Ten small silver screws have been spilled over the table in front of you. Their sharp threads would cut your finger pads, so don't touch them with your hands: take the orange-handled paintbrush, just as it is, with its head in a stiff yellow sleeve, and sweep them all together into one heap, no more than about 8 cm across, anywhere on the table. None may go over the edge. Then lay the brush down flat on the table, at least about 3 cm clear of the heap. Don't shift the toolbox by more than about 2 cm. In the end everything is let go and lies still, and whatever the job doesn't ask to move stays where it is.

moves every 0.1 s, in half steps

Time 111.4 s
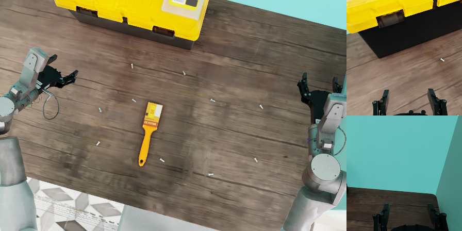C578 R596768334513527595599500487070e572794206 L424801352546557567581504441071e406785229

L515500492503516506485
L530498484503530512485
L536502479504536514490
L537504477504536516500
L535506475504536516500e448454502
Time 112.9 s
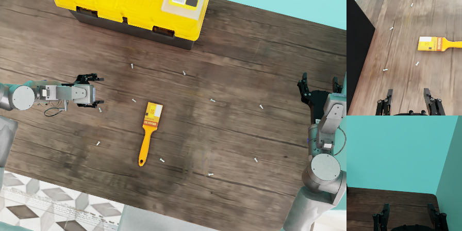C578 R596768334513527595599500487070e572794206 L451803331566573519495530405056e384758239

L538508463504538514500
L536506467506536515500e494468531
L538504465508536515500e494464531
L536506463506538515500
L536510463506538513500
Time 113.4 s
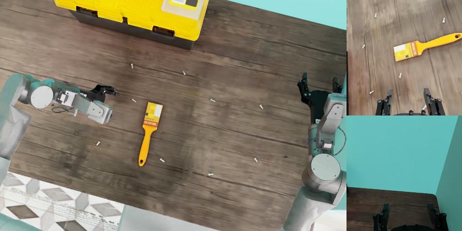C578 R596768334513527595599500487070e572794206 L460805322559581502461531413056e384753246

L540506467505538511500e512494533
L540508465505538511500e510490535
L534508466506538513500
L534510466506538513500
L536510465508538513500
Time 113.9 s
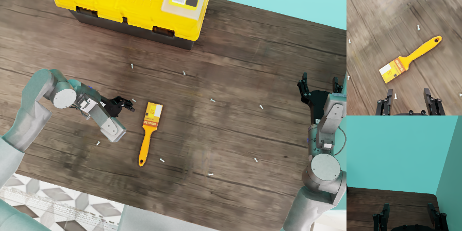C578 R596768334513527595599500487070e572794206 L469808313548587488431528433056e388751255

L530512466508538515500
L528514466506538515500
L526514469506538515500
L527516470506538513500
L527516470506538513500
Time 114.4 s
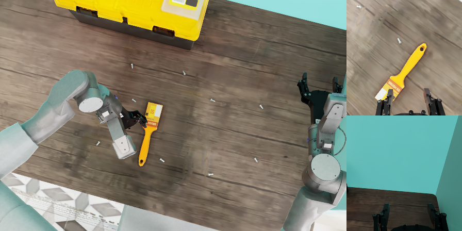C578 R596768334513527595599500487070e572794206 L475812305532592480412521458056e391745264

L525518471506538513500
L523518471506538513500
L521520473506538515500
L519520475506538515500
L512512486505524507500
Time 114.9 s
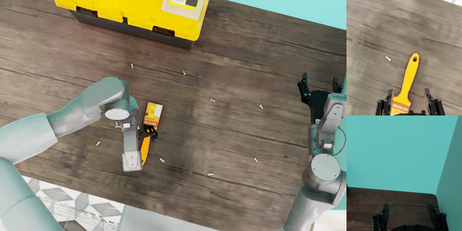C578 R596768334513527595599500487070e572794206 L480818298512596476401511491056e400740276

L509512489505520507500
L508514487503522510500e527480525
L510514485503524508500e530476529
L505508493502514504500
L501508496503512506500
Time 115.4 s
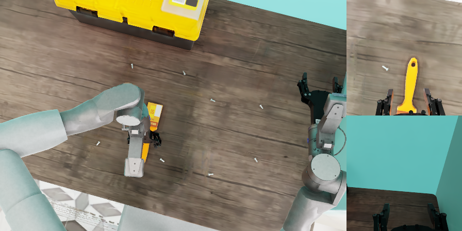C578 R596768334513527595599500487070e572794206 L482821295503597478400505507056e406736281

L503508496503514506500
L505510493503516506500e525474521
L505512493503514506500e527466523
L501510496503514508500
L500506500500510504500
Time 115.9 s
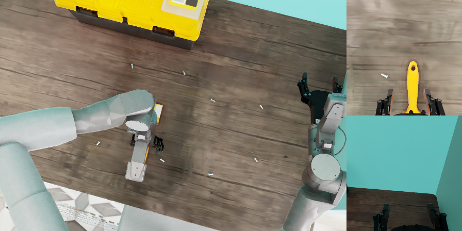C578 R596768334513527595599500487070e572794206 L483824293496598479402500519056e411733284

hold
hold
hold
hold
L496504502502500500490
L494508503504500500490
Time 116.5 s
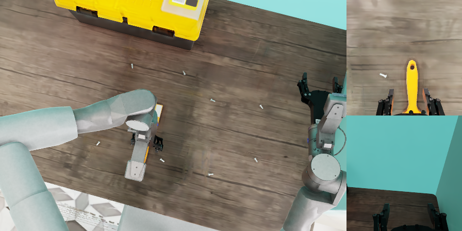C578 R596768334513527595599500487070e572794206 L483824294496598481402500520050e411732285

L492512501504502500494
L494510497e505470505
L494510497e507462507
L491508505504502501500
L491510505
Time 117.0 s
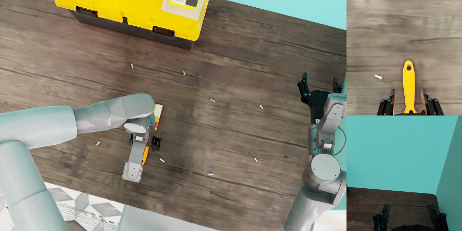C578 R596768334513527595599500487070e572794206 L481826294496598483402499521047e412728285

L496512499502500498500
L498514498504500498500e504482503
L497514494e509476507
L496510500
L500512500
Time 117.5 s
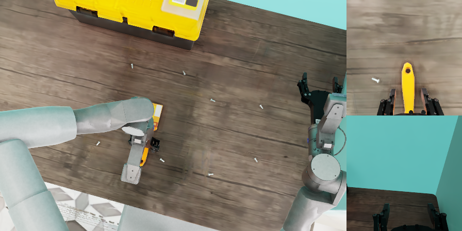C578 R596768334513527595599500487070e572794206 L481829294497599485402500522047e413726286

L500510500
L500514498
L500516498e513494506
L500500500
L500500500
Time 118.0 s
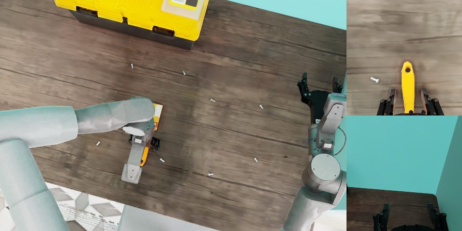C578 R596768334513527595599500487070e572794206 L481830295496599485402500522047e413726286

hold
hold
hold
L502500498500502500483
L502498500500502500483
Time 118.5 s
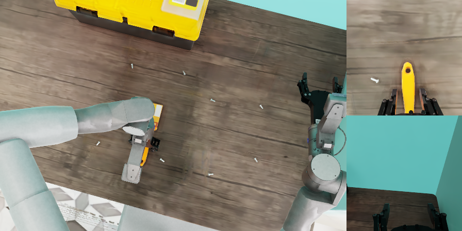C578 R596768334513527595599500487070e572794206 L481830295496599485402500522037e413726286

L500498500500500500460
L500500500500500500468
L500500500500500500470
L500500500500500500470
L500500500500500500470
L498476498491494489490
L496454497481486478490
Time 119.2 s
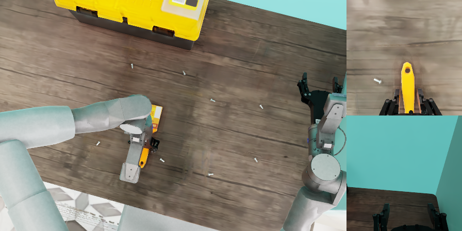C578 R596768334513527595599500487070e572794206 L481829293499598481402503521031e412726285

L493442507480482472490
L491442507480482472490
L491444507482482472490
L491444507482484470490
L491444505482484470490
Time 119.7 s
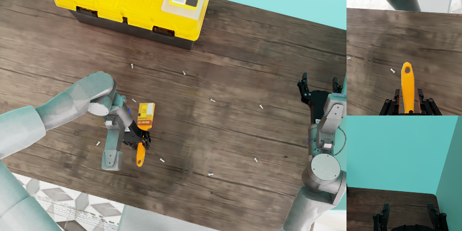C578 R596768334513527595599500487070e572794206 L479813293530588464406533502031e398724276

L489444507482482470490
L493466507492488483490
L495488507500496496490
L502496502
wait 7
L496478500492492487490
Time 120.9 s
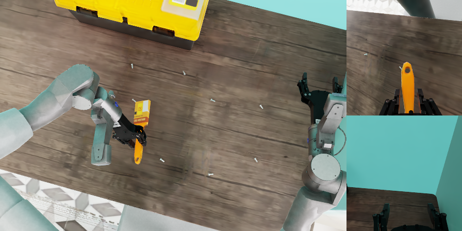C578 R596768334513527595599500487070e572794206 L478808293541583461409542495031e393724271

L492456499485486474490
L485452506484482470490
L485454506486482469490
L484456504486482469490
L484456504486482469490
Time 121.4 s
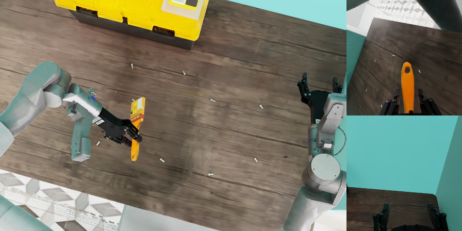C578 R596768334513527595599500487070e572794206 L477795293566563458426563477031e387725263

L485458506486482469490
L483460508486482469490
L483462508486482469490
L481460508486480466490e483612430
L477458511483478460490e491614429
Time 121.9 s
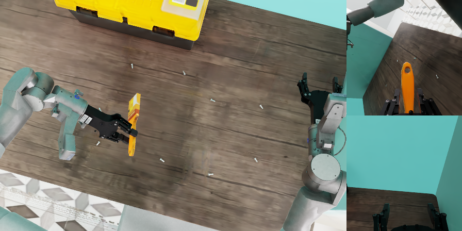C578 R596768334513527595599500487070e572794206 L476785295582543462445574463031e382734255

L472450518480472454490e494612420
L461448525478466450490e495604414
L453450530478462450490e495590412
L454460534478460454490e498572420
L460472533479464460490e500552436
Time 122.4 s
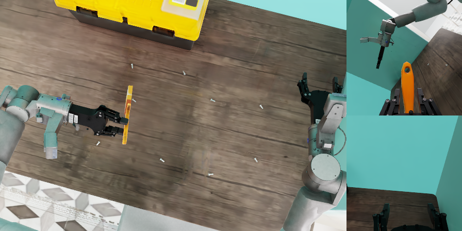C578 R596768334513527595599500487070e572794206 L471772301598505479484581444031e382753242

L475484529480472470490
L488482530483476474490
L490488535483476474490
L493494541481476476490
L494500549479476478490
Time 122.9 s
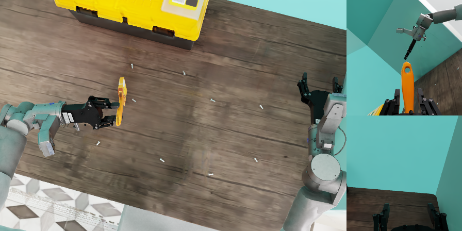C578 R596768334513527595599500487070e572794206 L468768311598480503517571431031e385762234

L495502553479476478490e537562475
L499510561475476481490e546568478
L500512566475476481490
L500516568476478485490
L505520570474482487490
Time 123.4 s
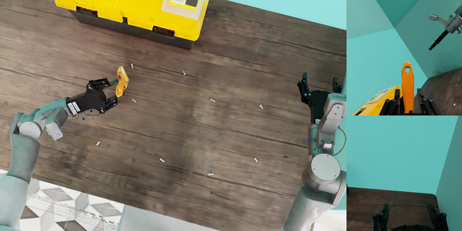C578 R596768334513527595599500487070e572794206 L468771327590468528541550424031e394774231

L506518548481488492490e532532502
L508520545483490494490e533530504
L505522560479486493490
L507522558481488492490
L513526553481490494490
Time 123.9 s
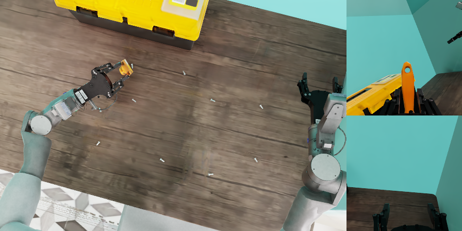C578 R596768334513527595599500487070e572794206 L469776341584469544553534422031e401780234

L514532561477490495490
L513530559477490495490
L513532559477492497490
L515534559475492497490
L515532557477492497490
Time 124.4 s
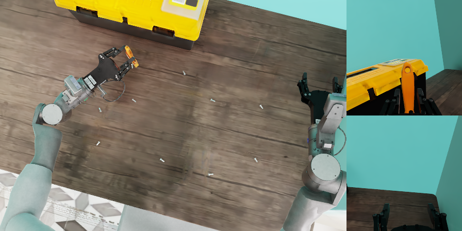C578 R596768334513527595599500487070e572794206 L472784357579476557561515422031e406783240

L512520535488496498490
L510518529490496499490
L508520529488496500490
L509518527490498499490
L509514523492498499490
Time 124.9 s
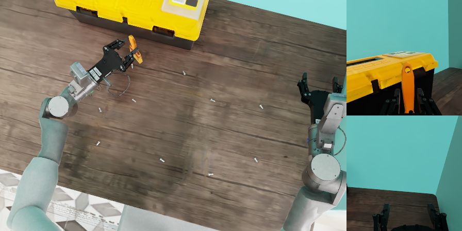C578 R596768334513527595599500487070e572794206 L474788364577480561563507423031e410784244

L506512519492498499490
L506512513494498499490
L505510511494498499490e515506504
L505510511494498499490
L502506514
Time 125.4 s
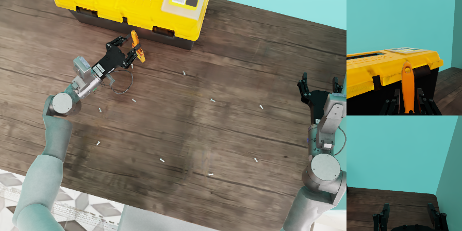C578 R596768334513527595599500487070e572794206 L475791368575483564565502424031e413785246

L502508514496498500490
L503506508
L504504500
L504502498
L504502498
L504504498
L502504498
L502504498
hold
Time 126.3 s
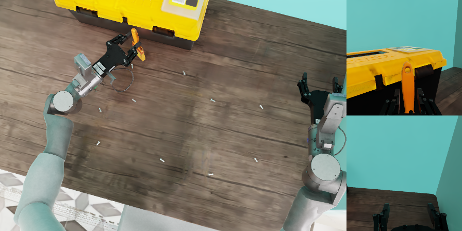C578 R596768334513527595599500487070e572794206 L475791369575484565566501425031e414785247

hold
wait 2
L500506500
L500512502
L500510502
L500506502
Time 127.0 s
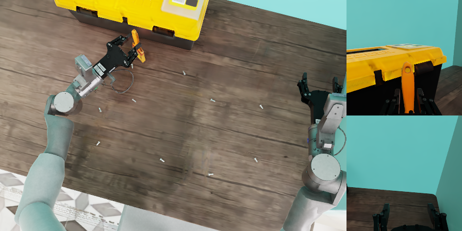C578 R596768334513527595599500487070e572794206 L475794369575485565566501425031e414785247

L500506500
L502510500
L502510502
L502512502
L500516500
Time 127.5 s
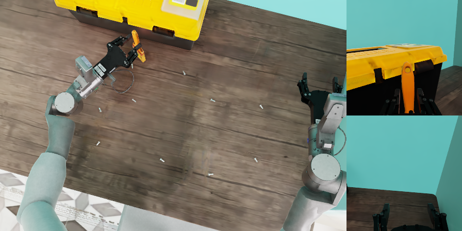C578 R596768334513527595599500487070e572794206 L475795369574483565566501425031e415785248

L500520500
L500500500500500500490
hold
hold
hold
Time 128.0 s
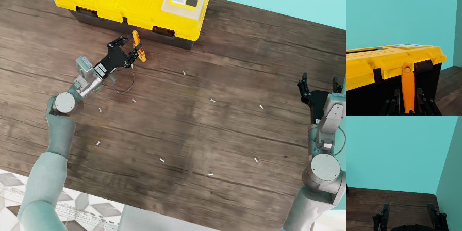C578 R596768334513527595599500487070e572794206 L475795369575483564565501424031e415785247

hold
L494502503
L492504503496500502490
L488504498
L485504494
L478504485
L471504477
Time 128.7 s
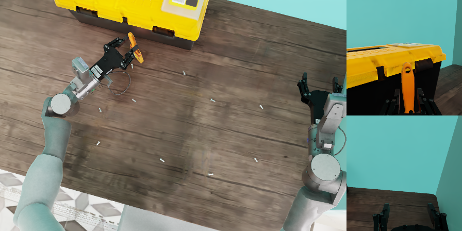C578 R596768334513527595599500487070e572794206 L472795367575484565565501424031e413785244

L459506465500490500490
L450506456500482500490
L451506446500478500490
L451506444500476500490
L464504454498484500490
